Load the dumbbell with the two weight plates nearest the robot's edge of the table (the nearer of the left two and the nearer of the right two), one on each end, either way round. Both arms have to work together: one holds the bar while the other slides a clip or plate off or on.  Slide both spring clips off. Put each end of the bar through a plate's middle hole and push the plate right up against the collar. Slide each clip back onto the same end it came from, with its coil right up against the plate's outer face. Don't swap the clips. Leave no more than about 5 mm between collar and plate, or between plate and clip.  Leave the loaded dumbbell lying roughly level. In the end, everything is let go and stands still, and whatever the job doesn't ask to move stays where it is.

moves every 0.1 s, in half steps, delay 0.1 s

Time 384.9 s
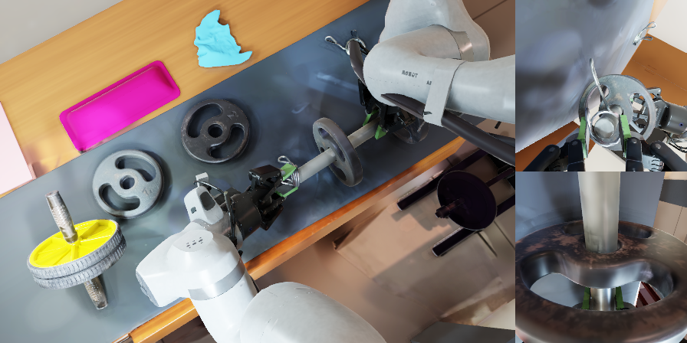C575 R558733332498595468553474419028e609602267 L516731308567538563490420559038e524616207

R496504509504504500490 L537498479500478496490
R496506509504504500490 L539498480500478496490
R496506509504504500490 L540498482502478496490
R496506509504504500490 L542500483501478498490
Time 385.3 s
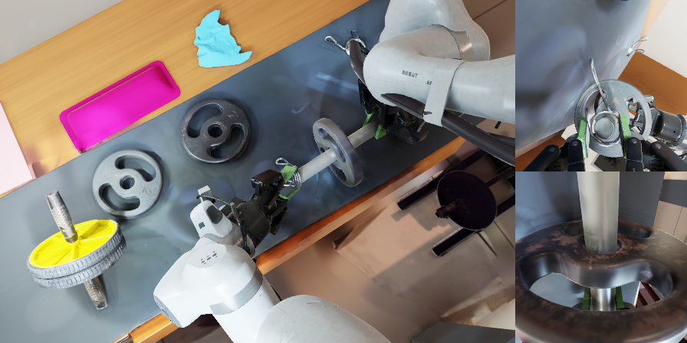C575 R558733332498595468553474419028e609602267 L516731307558538572482420557038e526612204

R496506509504504500490 L541500491499480497490
R496506509504504500490 L539500499499482497490
R496506509504504500490 L540500502499488497490
R496506509504504500490 L541500505502494494490
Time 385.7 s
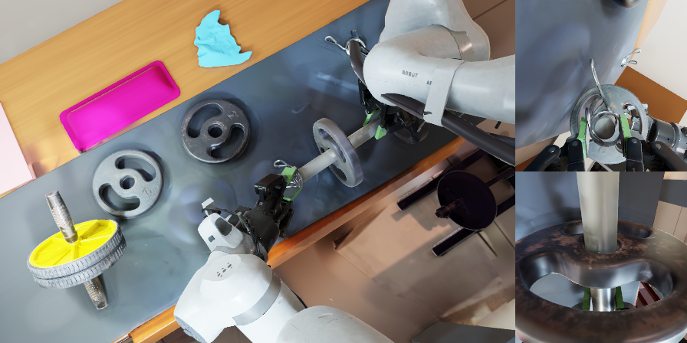C575 R558733332498595468553474419028e609602267 L517731307549538579475420554038e528610201

R496506509504504500490 L543500507504500491490
R496506509504504500490 L542500509502506496490e519510502
R496506509504504500490 L543502512498508504490e523506497
R496506509504504500490 L543502516498502504490
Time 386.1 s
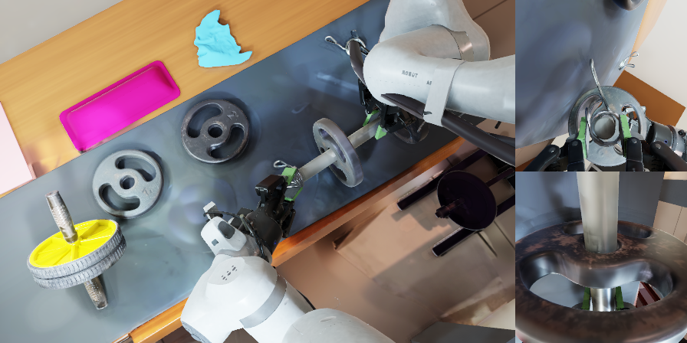C575 R558733332498595468553474419028e609602267 L517731307546538580473420553038e529609201

R496506509504504500490 L542502518498494504490
R496506509504504500490 L542504518497494501490
R496504509504504500490 L543502516
R496504509 L542502514
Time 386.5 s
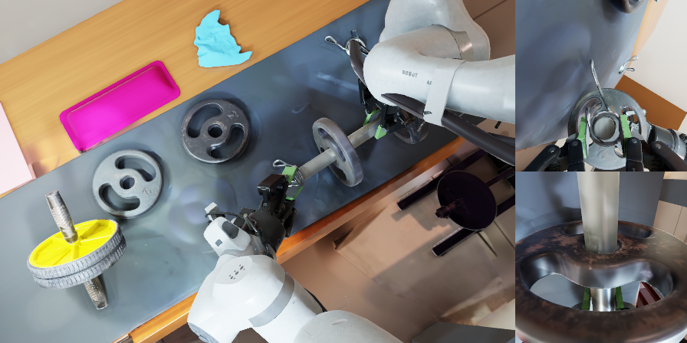C575 R558734332498595468553474419028e609602267 L517731307543540581473420553038e531609200

R497504507 L542502514
R497504507 L542502514
R497504507 L542502514
R497504507 L542502514
R497504507 L542502514
R497504507 L527502507
R497504507 L513502501
R497504507 L501502494
R497504507 L486502487
R497504507 L480502487501512498490
R497504507 L471502486502518496490
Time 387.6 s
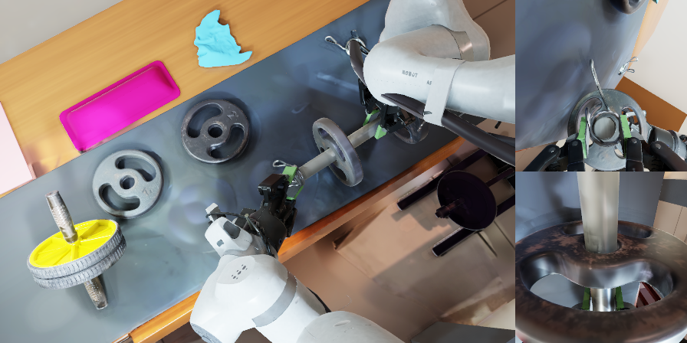C575 R558734332498595468553474419028e609602267 L517731307542540581473420554038e531609200

R496504509 L469504491502530496490
R496506509504504500490 L467504497500538496490
R497506512504506500490 L462508503497542497490
R497506512504506500490 L459510509496544498490
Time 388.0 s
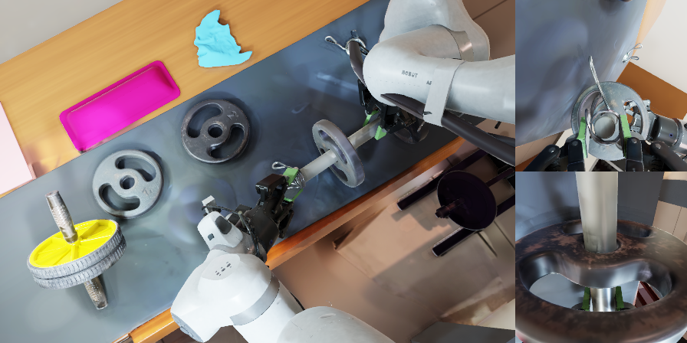C575 R558733331498595468554474420028e609602267 L517730306554538575480419555038e529611202

R497506512504506500490 L458512512496544498490
R497506512505506498490 L455512513496544498490
R497508512505506498490 L454514515496544500490
R499508513505504498490 L452516516496546500490
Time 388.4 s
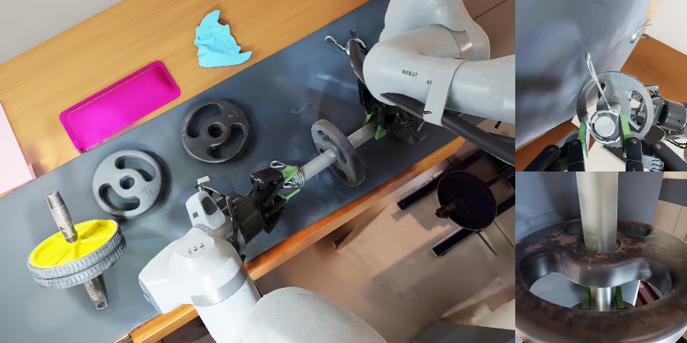C575 R558733331498595468553474419028e609602267 L517730307570537561491419558038e524616207

R500508511504504500490 L451516518496546500490
R500506511504502500490 L450516520496548500490
R500506511 L452516516495534502490
R501506509 L453516513495522502490
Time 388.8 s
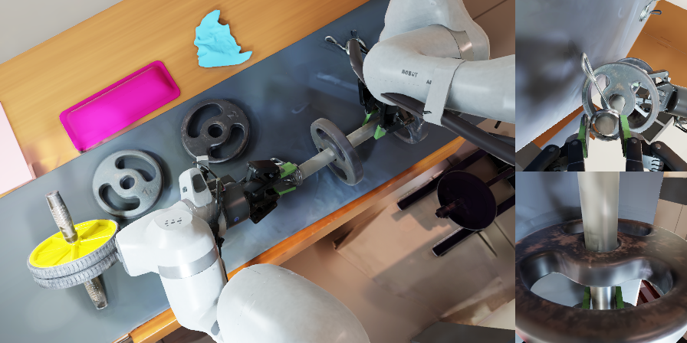C575 R558733332497595468552474418028e609602267 L516730308582535545503419558038e519624212

R501506507 L457516508494510504490
R502506505 L461514501492506503490
R502506505 L462512501492504503490
R502506505 L462512501492504503490
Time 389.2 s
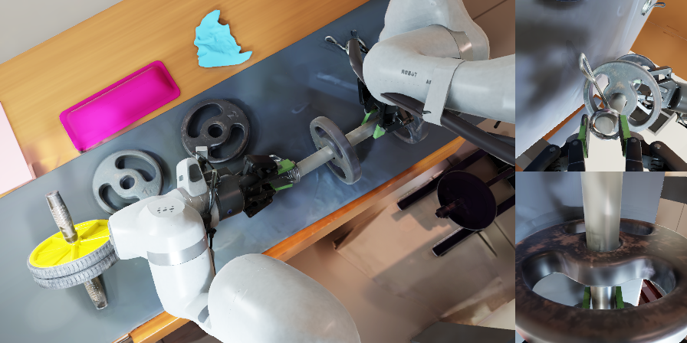C575 R557733332497595469551475418028e609602267 L515730309584535541506418557037e517627215

R502506505 L462512501492504503490
R501504507 L465512500493504501466
R501504507 L481518498493504501475
R501504507 L501516503496504498483
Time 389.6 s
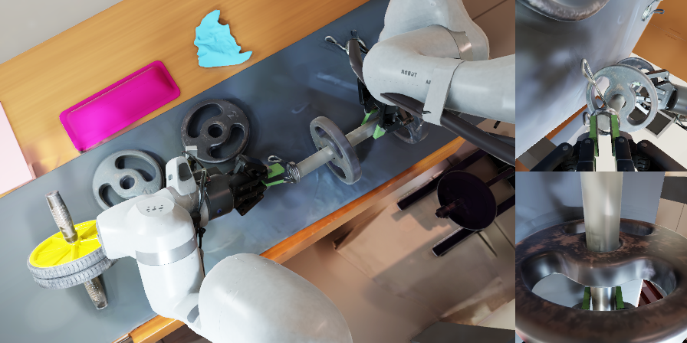C575 R557734332497595469551475418028e609602267 L509730309583538540508420559009e515628215

R501504507 L500500500500500500500
R501504507 L500500500
R501504507 L498494499
R501504507 L498492499
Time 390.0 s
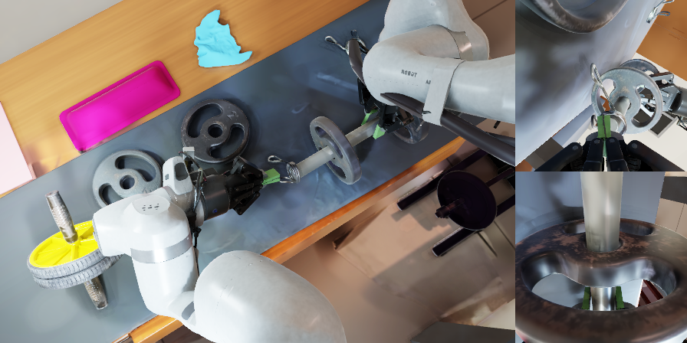C575 R557734332497595469551475418028e609602267 L508732309584538539508420560000e514630216

R501504507 L498490499
R501504507 L498490499
R501504507 L496488498501490498540
R501504507 L494486498501482498540
R501504507 L498486495501472498540
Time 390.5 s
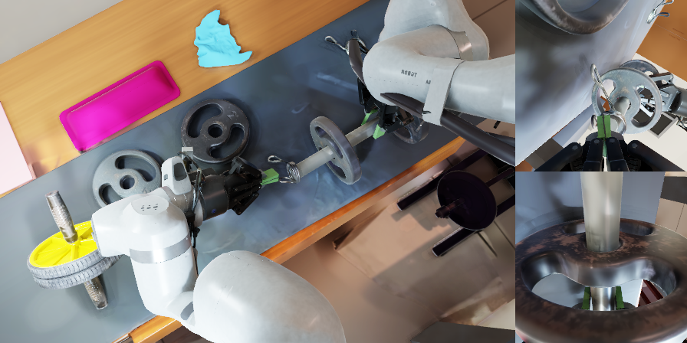C575 R557734332497595469551475418028e609602267 L507733309584538539508421560007e514630216

R501504507 L502484496503460499540
R501504507 L508482492503454499539
R501504507 L514480487503452499527
R501504507 L517478481503452499515
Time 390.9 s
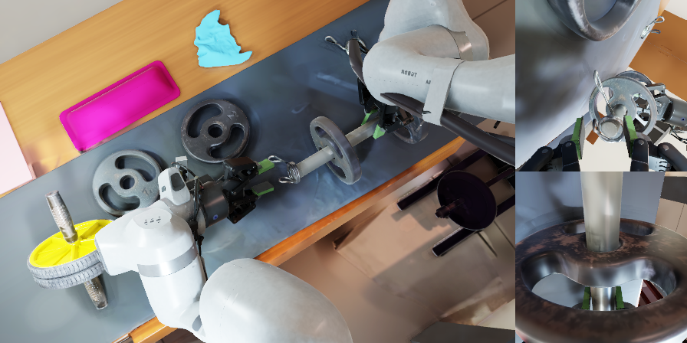C575 R557734332497595469551475418028e609602267 L506733309577538550500421561055e517627214

R501504507 L517480477503452499500
R501504507 L515482476503454499500
R501504507 L514484473503454499500
R501504507 L513486471504454500500
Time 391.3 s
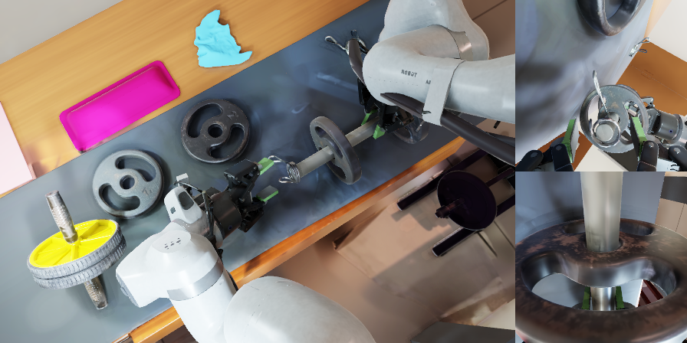C575 R557734332497595469551475418028e609602267 L507732309566538565487421560064e522620210

R501504507 L512486468504454500500
R501504507 L512488466502456501500
R502504505 L513488464502456501500
R501504507 L512488468500468500500
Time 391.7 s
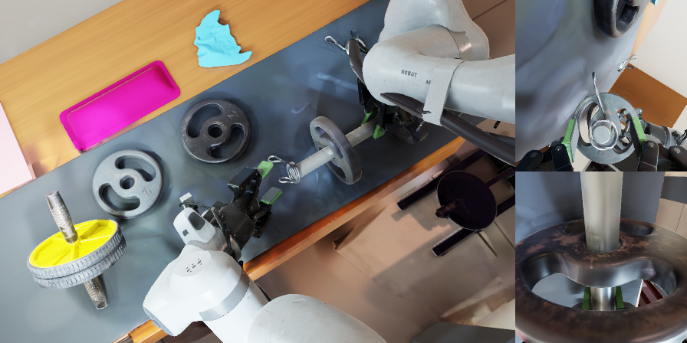C575 R557734332497595469551475418028e609602267 L507732308551537578474420555064e526614206

R501504507 L511490470500480500500
R501504507 L507490473499488502500
R502504505 L503492477501490503500
R502504505 L502494479501492503500
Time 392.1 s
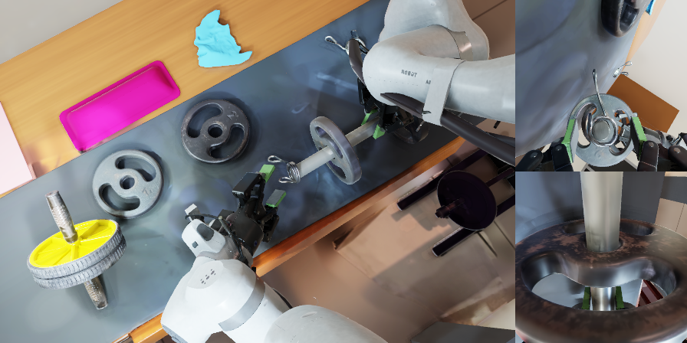C575 R557734332497595469551475418028e609602267 L508731307545536581469421553064e528611203

R501504507 L504494480501492503500
R502504505 L508494482499494502500
R501504507 L508494486
R501504507 L508494492
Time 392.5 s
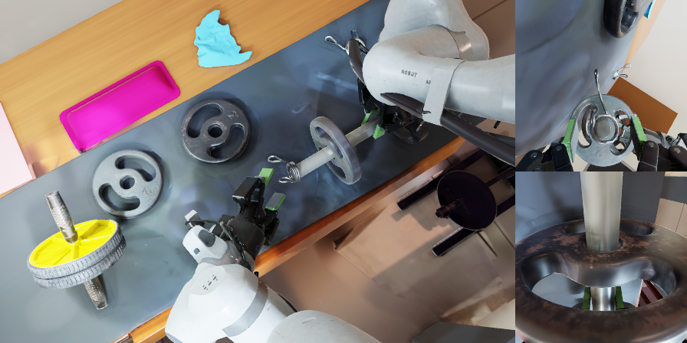C575 R557734332497595469551475418028e609602267 L508731305542537583468420552064e527610202

R501504507 L503496499
R501504507
R502504505 L497504503
R501504507 L497506503
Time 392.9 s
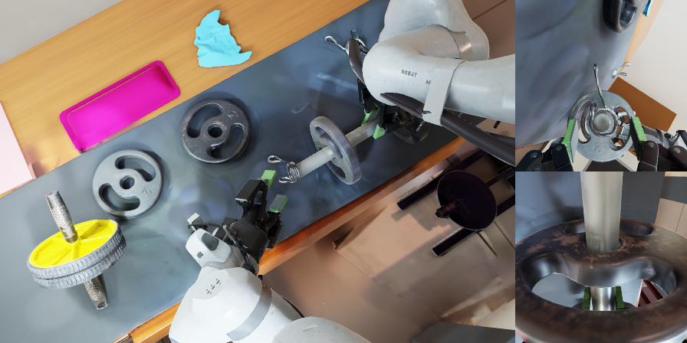C575 R557734332497595469551475418028e609602267 L508730304542537583468420551064e527608200

R501504507 L497506503
R502504505 L497506503
R502504505 L497506503
R501504507 L497506503
R502504505 L497506503
R502504505 L497506503
R501504507 L497506503
R502504505 L497506503
R501504507 L498506504
R501504507 L498504504
R501504507 L499502506
R502504505 L499500506
R501504507 L500500504
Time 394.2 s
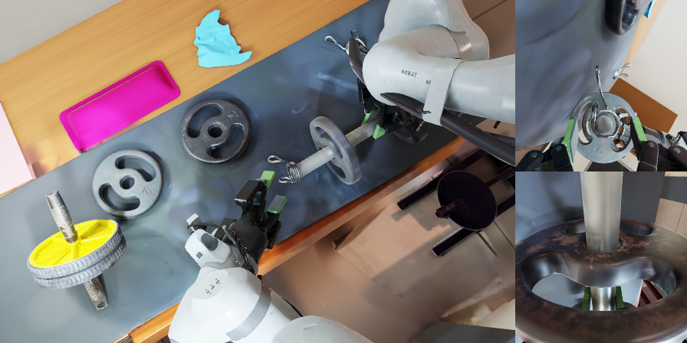C575 R557734332497595469551475418028e609602267 L508731304541537583468420552064e527608200

R502504505
R501504507
R502504505
R501504507
R501504507
R501504507 L507500505
R501504507 L514502508
R501504507 L519506512
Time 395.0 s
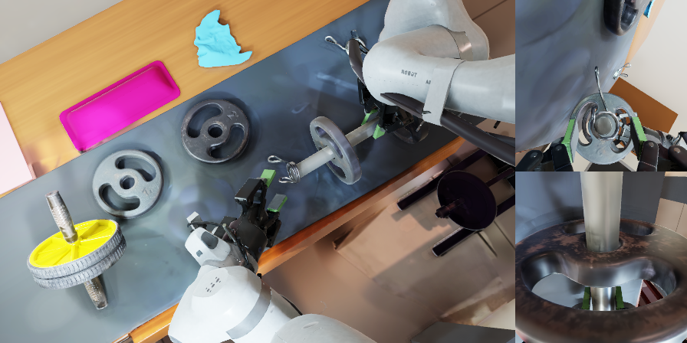C575 R557734332497595469551475418028e609602267 L508731305542537583469420551064e527609201

R501504507 L524508515
R501504507 L526510516
R501504507 L525510513
R502504505 L525508513
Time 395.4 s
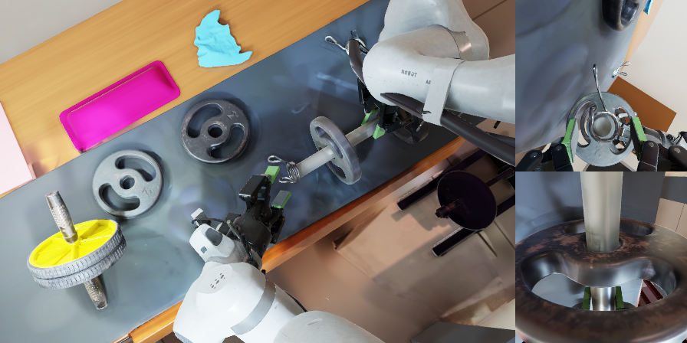C575 R557734332497595469551475418028e609602267 L511731307542536583468420551064e528609201

R502504505 L523508512
R502504505 L524506510
R501504507 L522506509
R502504505 L523504508
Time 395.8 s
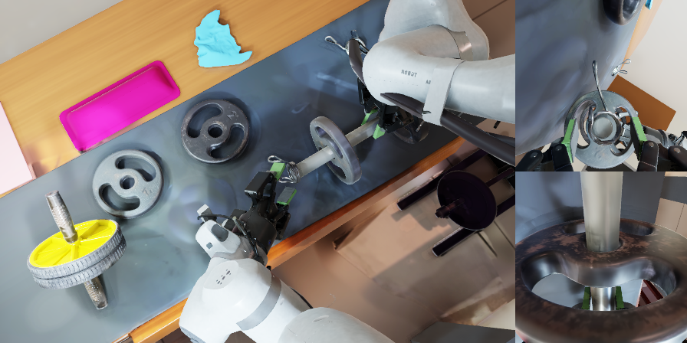C575 R557734332497595469551475418028e609602267 L513731308543535583468420550064e529610202

R501504507 L522500505
R502504505 L516502503
R501504507 L513502501
R502504505 L508502501
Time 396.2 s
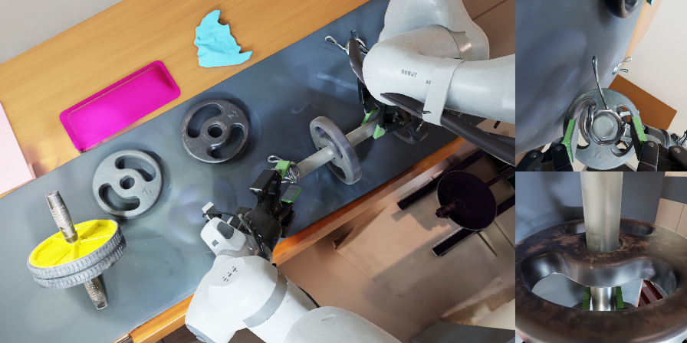C575 R557734332497595469551475418028e609602267 L515731309543535583468420550064e530610201

R501504507 L506502501
R502504505 L504502500
R502504505 L504502500
R502504505 L506500501
R502504505 L506498501
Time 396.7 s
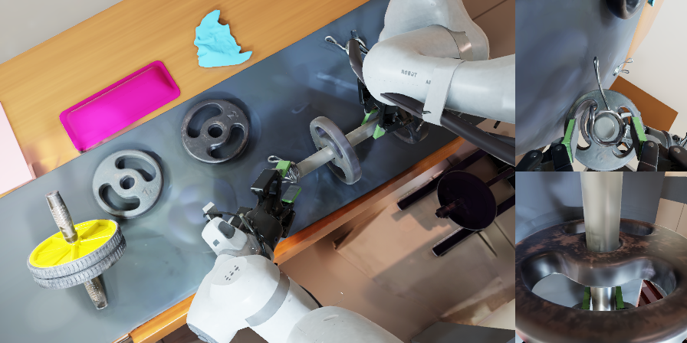C575 R557734332497595469551475418028e609602267 L516732309542536583469420551064e530610201

R502504505 L504496500
R502504505 L501496498
R502504505 L499496497
R501504507 L499494497
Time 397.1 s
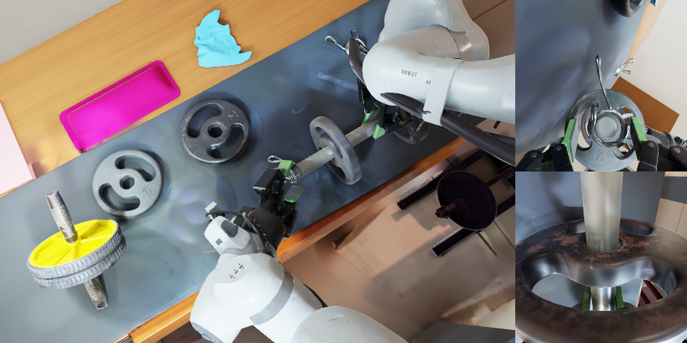C575 R557734332497595469551475418028e609602267 L516732309542537583468420552064e531610201

R502504505 L499494497
R502504505 L499494497503500499460
R502504505 L499494497503500499460
R502504505 L499494497503500499460
R502504505 L499496497503500499460
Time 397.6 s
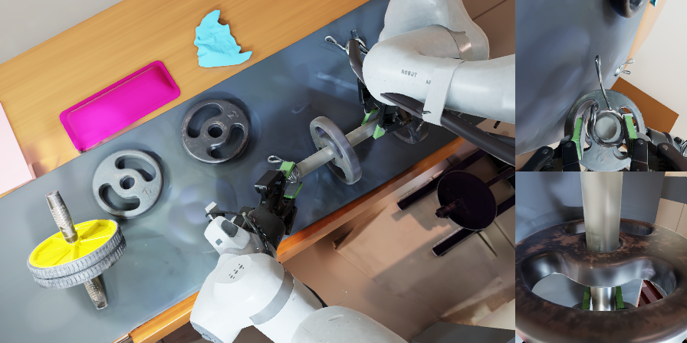C575 R557734332497595469551475418028e609602267 L516732310541537583468420551044e531610201

R502504505 L500498496500502500460
R502504505 L500498496500502500460
R502504505 L500498496500502500460
R502504505 L500498496
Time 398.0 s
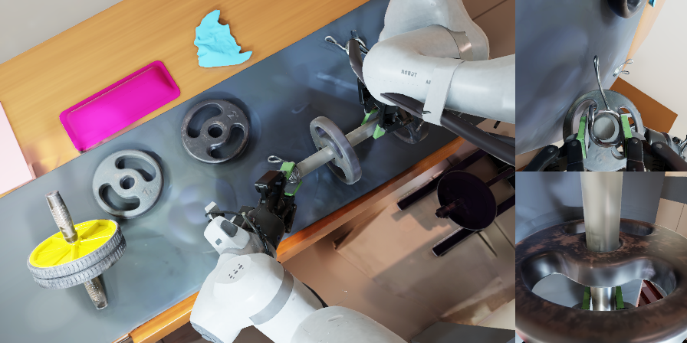C575 R557734332497595469551475418028e609602267 L516731310541537583468420551040e531610201

R502504505 L500498496
R502504505 L500498496
R502504505 L500498496
R502504505 L500498496
R501504507 L500498496
R502504505 L500498496
R502504505 L500498496
R502504505 L500498496
R502504505 L500498496
R502504505 L500498496
R501504507 L500498496
R502504505 L502498496503498497490
R502504505 L503498499506494492490
R502504505 L506500501507498488490
R501504507 L507500503510504487490
R501504507 L510500507504504495490
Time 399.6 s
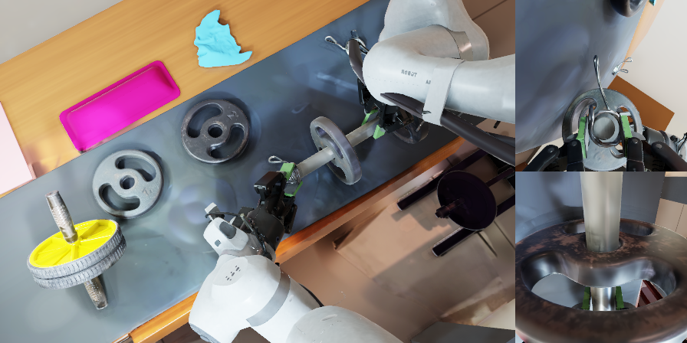C575 R558734332497595469552475418028e609602267 L516731309543534584465421550040e530610202

R501504507 L511502511500506504490
R501504507 L512504512495500511490
R501504507 L513504514494492515490
R501504507 L517504516494488513490
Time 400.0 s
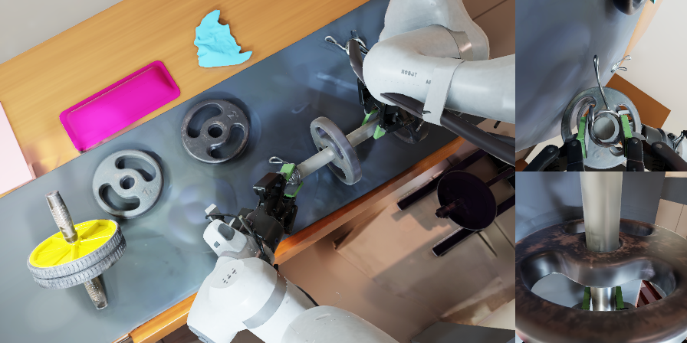C575 R558734332497595468552475419028e609602267 L517731309543533584464421550040e529611202

R501504507 L518502519499484508490
R501504507 L523502518504490500490
R501504507 L524502519508500492490
R501504507 L526502520505510498490
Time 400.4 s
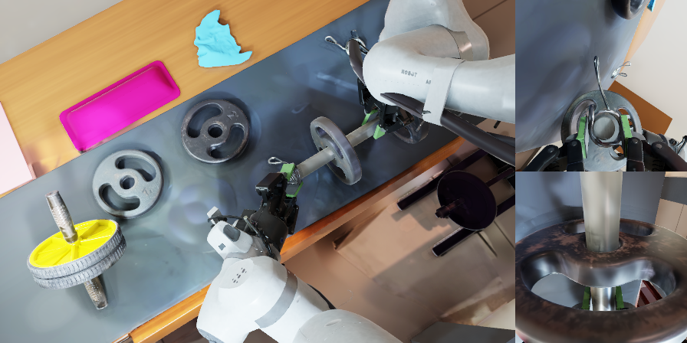C575 R558734332497595468552475419028e609602267 L516731309538536585464421550040e530609200

R501504507 L528500521504516502490
R501504507 L529500519500514504490
R501504507 L529500519499510506490
R501504507 L529500519500506504490
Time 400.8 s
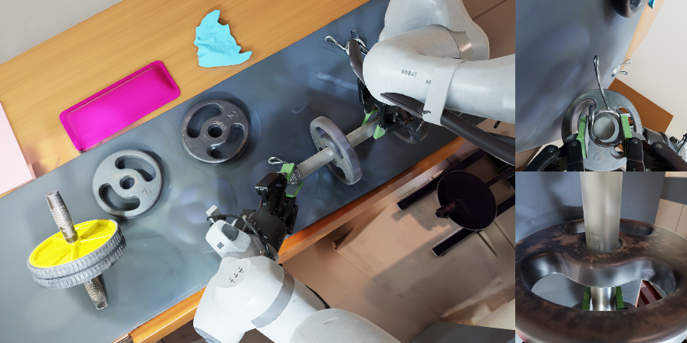C575 R558734332497595468552475419028e609602267 L516731309540536584465421550040e530609201

R501504507 L529500519498506504490
R501504507 L529500519498506504490
R501504507 L529500519498506504490
R501504507 L529500519498506504490
R501504507 L529500519498506504490
R501504507 L529500519499506502490
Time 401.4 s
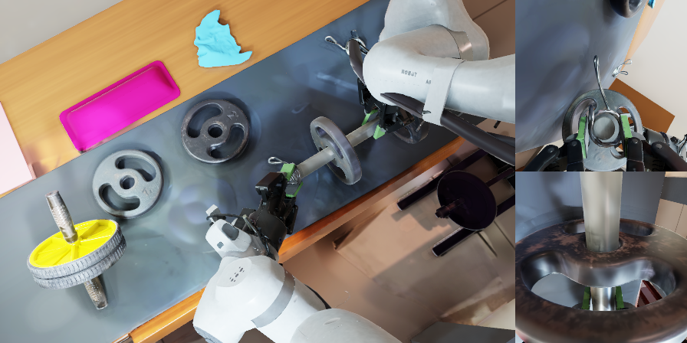C575 R558734332497595468552475419028e609602267 L516731309540536584466420550040e530609201

R501504507 L529500519499506502490
R501504507 L529500519499506502490
R501504507 L521498511503496497490
R501504507 L514496504506488492490
R501504507 L512496503506488492490
R501504507 L510496502507486490490
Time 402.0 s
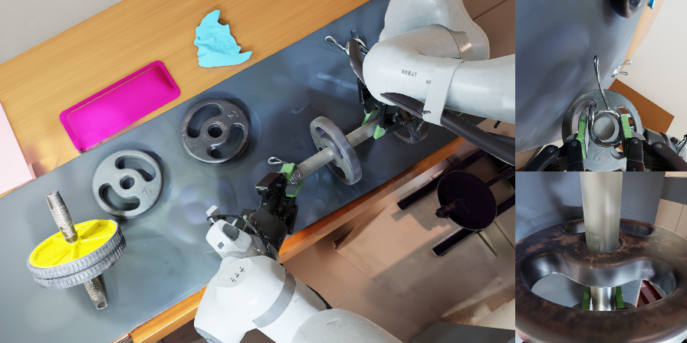C575 R558734332497595468552475419028e609602267 L516731309539536585465421550040e530609200

R501504507 L506496501508486491490
R501504507 L506496501509486489490
R501504507 L506496501508486491490
R501504507 L509496504508496491490
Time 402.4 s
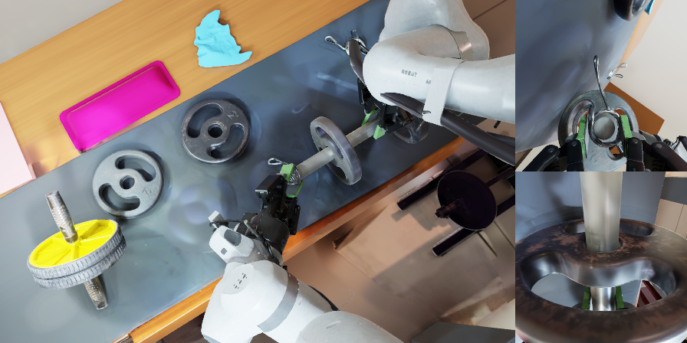C575 R558734332497595468552475419028e609602267 L516731309536533587459421547040e531610200

R501504507 L511496505508508491490
R501504507 L514498508505510498490
R501504507 L517500512500510504490
R501504509 L518500514497500507490
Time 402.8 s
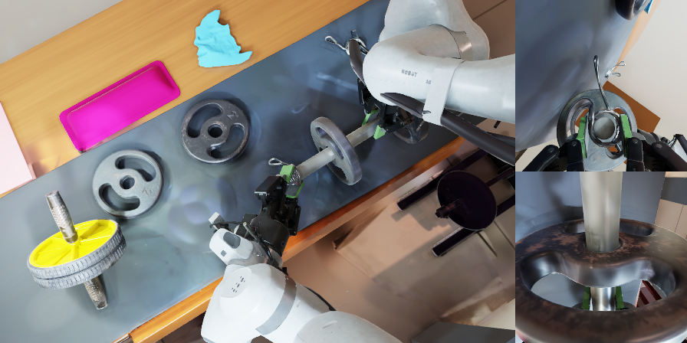C575 R558734332497595468552475419028e609602267 L516731309537531588458421546040e530610201

R501504509 L522500516495492511490
R501504509 L522498516498484506490
R501504509 L524498519503480499490
R501504507 L527498518508488491490
